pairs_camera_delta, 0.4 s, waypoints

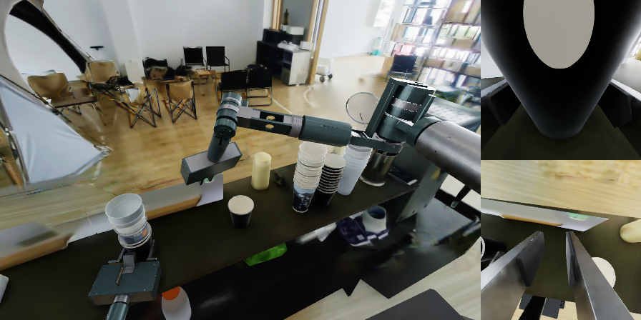R -111 58 712, -28 43 86, 84 -31 44, 23. L -306 264 699, -9 -52 85, 100 -4 8, 70. Base. Head -20 35. Camera 654, 1 -82 -58

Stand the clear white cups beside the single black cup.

R: position x=-140 y=-1 z=-87 rotation rx=-1.0 ry=-11.2 rz=-8.1 grip=-1 | L: position x=+0 y=+0 z=-1 rotation rx=-0.2 ry=+0.2 rz=+0.2 grip=-3 | head pan=+0.4 tilt=-0.3
